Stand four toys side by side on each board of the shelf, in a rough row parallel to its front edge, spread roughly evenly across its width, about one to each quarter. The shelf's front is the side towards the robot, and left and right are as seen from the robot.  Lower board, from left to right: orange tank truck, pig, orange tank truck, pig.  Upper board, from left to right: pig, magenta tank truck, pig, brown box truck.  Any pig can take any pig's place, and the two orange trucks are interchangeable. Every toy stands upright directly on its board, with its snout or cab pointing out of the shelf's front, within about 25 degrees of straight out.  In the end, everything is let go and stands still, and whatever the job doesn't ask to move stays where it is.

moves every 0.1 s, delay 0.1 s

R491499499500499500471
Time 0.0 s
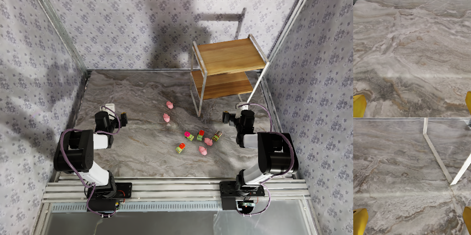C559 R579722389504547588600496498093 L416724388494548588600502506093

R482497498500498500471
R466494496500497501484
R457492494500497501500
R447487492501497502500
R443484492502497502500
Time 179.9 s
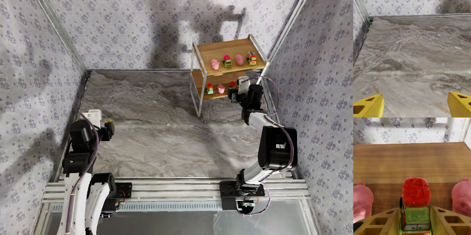C559 R573697410479536591598502522028 L421682352496549587600501504059

R499501502
R499501502
R499501502
R500501502
R499501502
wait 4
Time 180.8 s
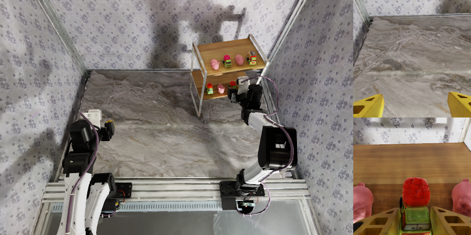C559 R572697410480536591598501521028 L421682352496549587600501504059

hold
hold
hold
hold
hold
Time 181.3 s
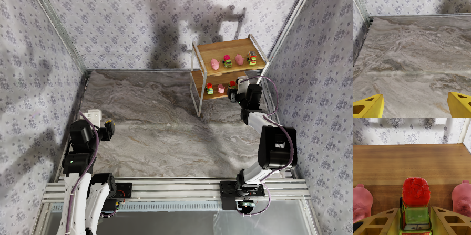C559 R572697411481536591598500521028 L421682352496549587600501504059

hold
R500501499499500500514
R500501499499500500509
R500501499499500500505
hold
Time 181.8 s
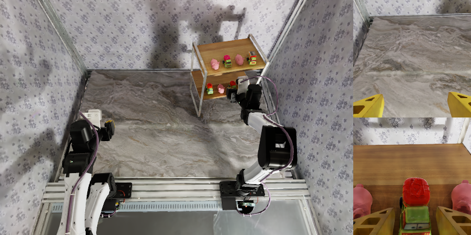C559 R572697411481536591598500520039 L421682352496549587600501504059

hold
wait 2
R501494493
R502488486
R505480471
R508471457
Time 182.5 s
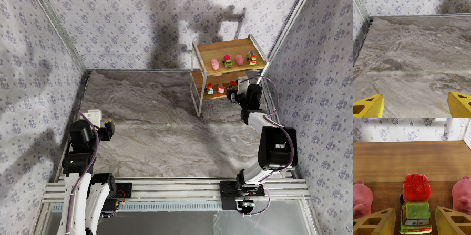C559 R572696409481537591598500520038 L421682352496549587600501504059

R509475440499502500500
R509487428494503500500
R504501422489505501500
R501509419486506501500
R501515420484508501500
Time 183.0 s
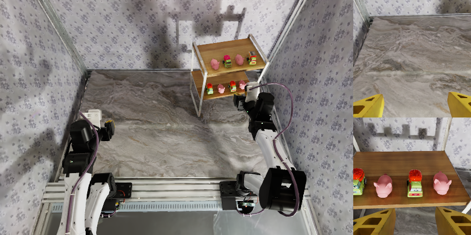C559 R575681387485533593599498516038 L421682352496549587600501504059

R501519421482510502500
R503523430482510502500
R502527438482509503500
R503526453484507504500
R503521463487506504500
